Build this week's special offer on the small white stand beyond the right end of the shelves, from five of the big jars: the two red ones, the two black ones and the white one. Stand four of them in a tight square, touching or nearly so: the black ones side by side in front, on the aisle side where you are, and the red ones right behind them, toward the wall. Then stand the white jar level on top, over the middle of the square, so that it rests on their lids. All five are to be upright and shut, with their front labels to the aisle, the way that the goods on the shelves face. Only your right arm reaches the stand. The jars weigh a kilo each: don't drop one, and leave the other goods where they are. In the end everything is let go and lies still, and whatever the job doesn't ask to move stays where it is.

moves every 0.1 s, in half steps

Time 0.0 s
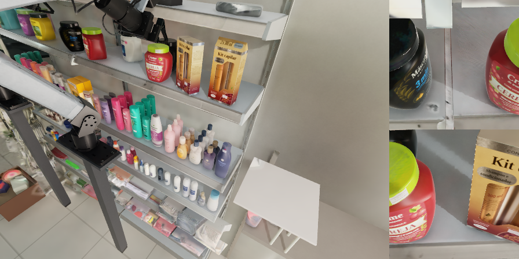C536 R469535421541555573587501450099 L341534493543553572586499449098

R489506506505504497500 L507506496505504497500
R479512511511508494500 L512512493511508494500
R459520520519516490500 L526526486518516488500
R449520523527526483500 L537526476526524481500
R468518508522528490500 L531520474518520483500
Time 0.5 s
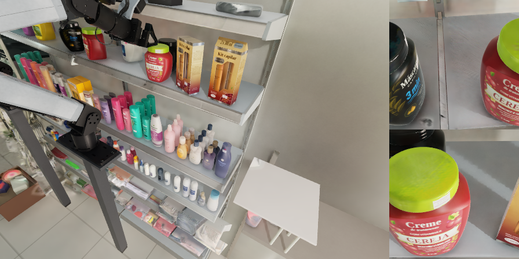C536 R460539427543545579588499453099 L344538493549544575584501446098

R482522501522538490500 L538524473516524482500
R481522508526542486500 L541522475523526479500
R483520502520536487500 L537526476516524482500
R496518493518542488500 L537526471509524484500
R499506494522540486500 L536516474511522483500
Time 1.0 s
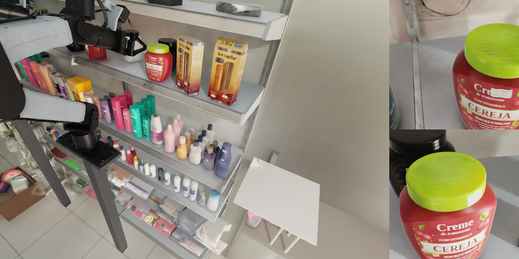C536 R450544432556527579582500442099 L349543489562526574576502435098

R492510498519534485500 L534516475513522482500
R497514495513532486500 L531518477509518484500
R501514493509530488500 L527516479504516486500
R501508493509524491500 L522510481502514487500
R501506493507520492500 L519506485503512489500
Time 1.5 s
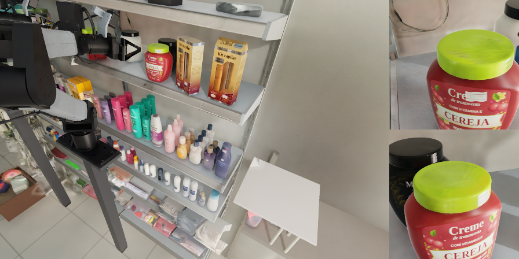C536 R446547434566515574574501433099 L353547487570515570571502429098

R498506496505518493500 L516504484503512489500
R498506496503514494500 L515504485502510492500
R496508497503512494500 L515504485502510492500
R496506497503512494500 L516502487504510491500
R495506498501510493500 L514502488502510492500
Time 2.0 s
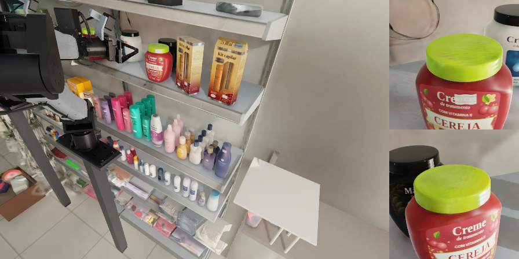C536 R444547435570510571571503429099 L355548486573511568568502427098

R501504497499508494500 L512502489499508494500
R503500496497506495500 L509498491500506496500
R503498496 L507496492500506496500
L507496492
L507496492
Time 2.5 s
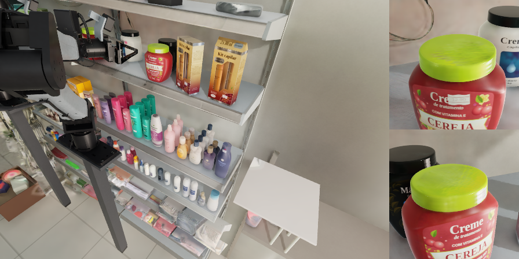C536 R444548435572509569569501428099 L356548485574509566566500425098

L504498495
L503498496
hold
hold
hold
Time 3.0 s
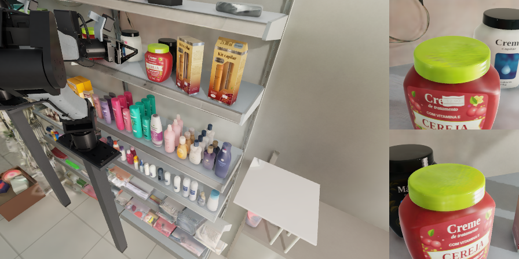C536 R444548434573508568568499427099 L356548485576509565565499424098

hold
R509496513505504497500 L513498511504502498500
R518496529508510493500 L527498524506504494500
R531506545502518487500 L543506542504508491500
R546518552498524483500 L552518558501508488500
R544518544493522483500 L544524556497506490500
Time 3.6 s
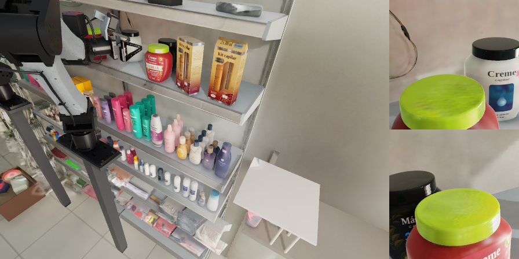C536 R448547443579499562562505421099 L365545491581496558559504419098

R552516545490524485500 L545526553490506494500
R561498546494526489500 L549518553492506498500
R565488553498526492500 L555500555496508497500
R561482546502522495500 L550484555503506496500
R556484536503518496500 L543482545503504496500
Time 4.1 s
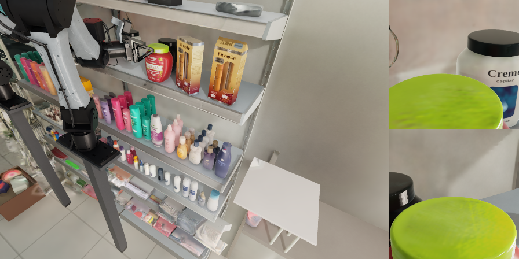C536 R459551452588497548548497412099 L375550500585498552552499415098

R549486528504516498500 L536488537
R542484523506512499500 L531488533504502498500
R533482519507510501500 L523484531
R528484514507508501500 L519486526
R525486514507506501500 L517488523
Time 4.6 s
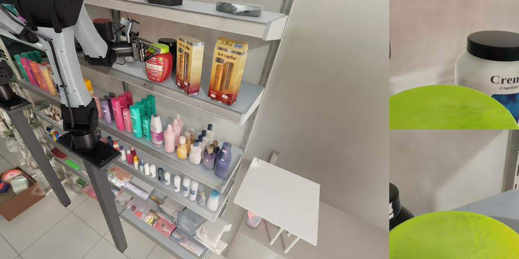C536 R464552456590496542542496409099 L380551503587498550550498413098

R525490514506506499500 L517488523504500498500
R525490514507506501500 L517490523
R525490514507506501500 L517490523
R522488511507504501500 L516488521
R522488511507504501500 L515488519
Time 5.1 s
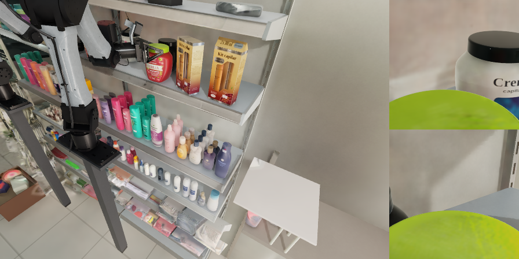C536 R467553457592497539539495408099 L382552505587498549549498413098

R516486509507504501500 L511490517
R516484509507502501500 L510490515
R513484507507502501500 L508490514
R513484507507502501500 L508490514
R513484507507502501500 L508490514
R513484507507502501500 L508490514
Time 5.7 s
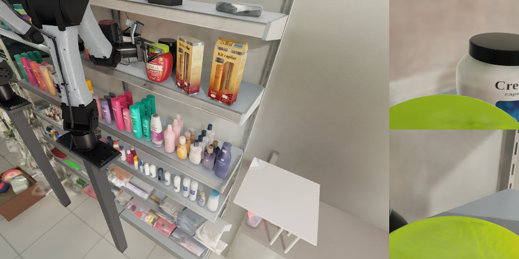C536 R469552457592496538538496408099 L383552506587497549549499413098

R510488506506500499500 L506490511
R505494504 L502492508
R502498504 L500496504
R499496503 L499500503
R499496503 L497502504
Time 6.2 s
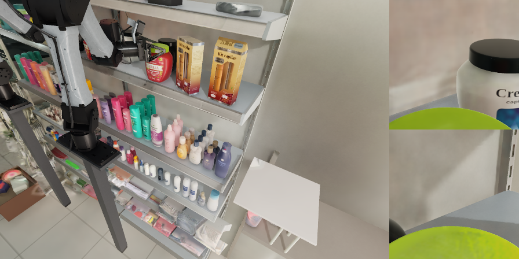C536 R470552457593496537537498407099 L384551506587496549549499413098

R499496503
hold
hold
hold
hold
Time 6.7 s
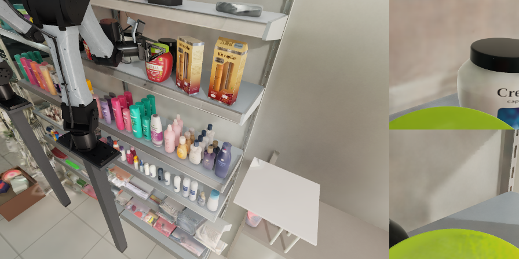C536 R470551458592495538538498407099 L384551506587496549549499413098

R500500500500500500471 L498500501500500500471
R500500500500500500471 L498500501500500500471
R498502501498500501484 L500502500500502500485
R498502501497500499484 L502502499500502500486
R500502500497500499484 L501502497500502500486
R498486501500500500490 L501486497504502500490
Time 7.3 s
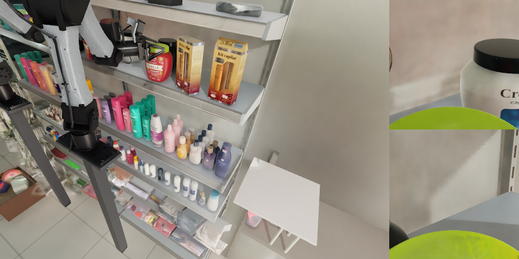C536 R470551458593495538538500407086 L383551507586496550550499414084

R498470501503500501490 L502468499508502498490
R498470501 L502468499508502498490
R498472496506500499490 L501470497507502496490
R497472495509500500490 L500470496507502496490
R497474495509500500490 L500470496507502496490
R497472495509500500490 L500470496507502496490
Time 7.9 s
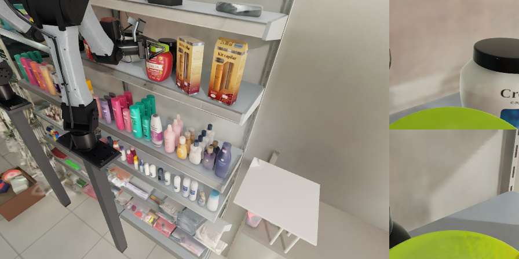C536 R470551459593496538538497407086 L384551507587497550550498413084

R497474495509500500490 L500470496509502495490
R499474494509500500490 L500472496509502495490
R497474495508500498490 L500472496507502496490
R497474495508500498490 L502474495507502496490
R499476494508500498490 L502474495507502496490
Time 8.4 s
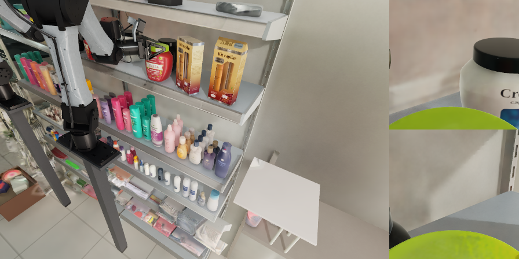C536 R470551459593497538538497407086 L384551507587498550550498413084

R499476494508500498490 L500474496507502496490
R499478494509500500490 L500474496507500496490
R500478496509500500490 L500476496507500496490
R500482496509500500490 L498476496507500496490
R499490498507500501490 L497476499507500496490
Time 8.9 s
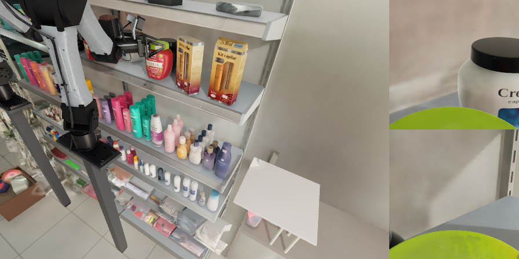C536 R470548458593495537537499407086 L384551507587498549549498413084

L497478499507498496490
L498478501507498496490
L496480502505496497490
L497484504505496497490
L498486505
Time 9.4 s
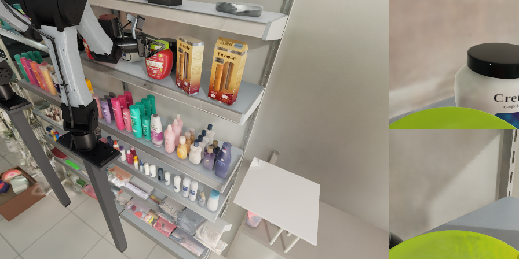C536 R470548458593495537537499407085 L384549506588496548548499412084

L498492505
L498494505
L498494505
L500496504
L499496503
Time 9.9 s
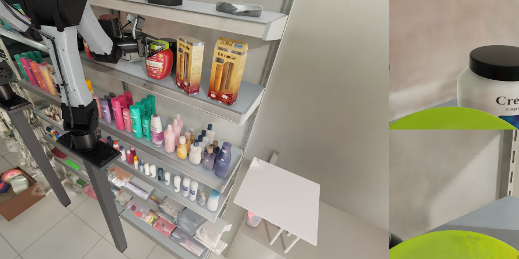C536 R470548458593495537537500407085 L384548506587495549549500413084

hold
hold
hold
R489516479493496499490
R474530457486490499490
R469540446481490499490
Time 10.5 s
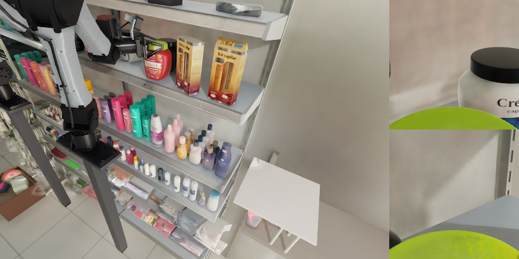C536 R468548454592495539539499408085 L384548507587495549549500413084

R460540440483486498490
R453532439486482499490
R451526435487482498490
R458520432490482499490 L513516482495496503490
R464524429490482499490 L526532463489490506490
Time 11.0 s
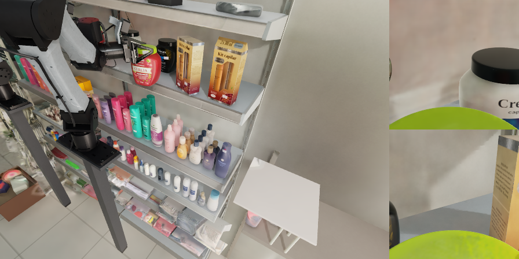C536 R459549440587496549549497413085 L385548506586495551551500414084

R472530431487484498490 L531542452486488508490
R499528439490488499490 L541534446490480507490
R523522449493490499490 L546528455494472506490
R538520452493490499490 L549520464497464504490
R529522470494492501490 L525520484498466505490
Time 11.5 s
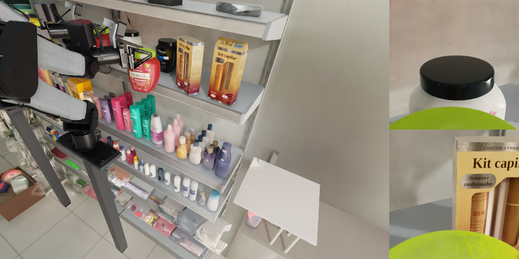C536 R462547424585496552552497415085 L399547494583496556556498417084

R533520477496490500490 L519522490499460507490
R542520482496488500490 L526522488499456507490
R554520473496490502490 L535524485499454510490
R557520471495490503490 L545526482498456508490
R553522476495486503490 L543526488500454509490
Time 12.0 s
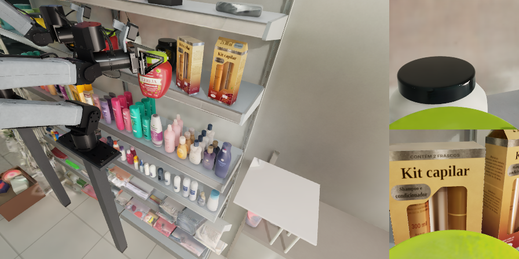C536 R475547413587496549549499413085 L408547487569497572572500431084

R550522482496484502490 L536528492500452509490
R548522483497484504490 L537530493499452512490
R550526482496486505490 L543532491498452513490
R550528482496488505490 L546532489499454512490
R555532479496490505490 L550534487499460512490
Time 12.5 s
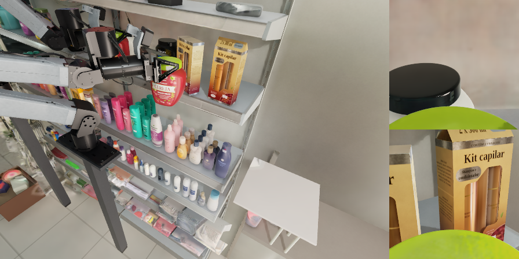C536 R487547402589495546546500411085 L419546483548495588588499452084

R557534476497492504490 L549538485498462513490
R555536475497494506490 L545538487499466514490
R557542471496496509490 L531542490498476517490
R559544466496500509490 L516552491499484519490
R561540462497502506490 L511558494498490522490
